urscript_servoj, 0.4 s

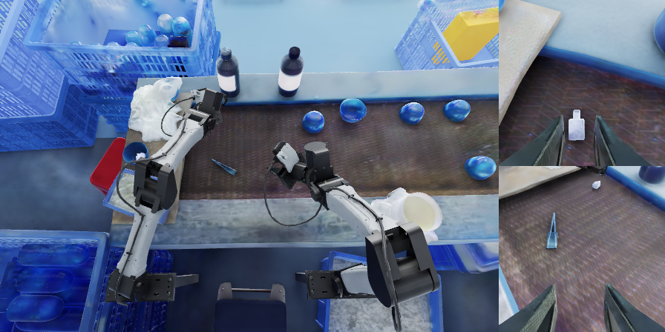R joints 16 92 45 4 -30 -24, 364 -117 135, 48 66 -58, 81 -59 0, 41. L joints -23 155 136 -37 -25 -31, 616 133 54, 63 20 -75, 29 -96 -1, 27. Camera 48 -44 918, 37 1 -93, -1 -100 -2
servoj([0.2805, 1.5996, 0.7897, 0.0775, -0.5209, -0.4163]) # right
rq_move(148) # right
servoj([-0.3957, 2.7052, 2.3703, -0.6405, -0.4356, -0.5485]) # left
rq_move(184) # left

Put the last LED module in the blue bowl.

rq_move(145) # right
servoj([-0.3934, 2.7048, 2.3577, -0.6413, -0.4344, -0.5461]) # left
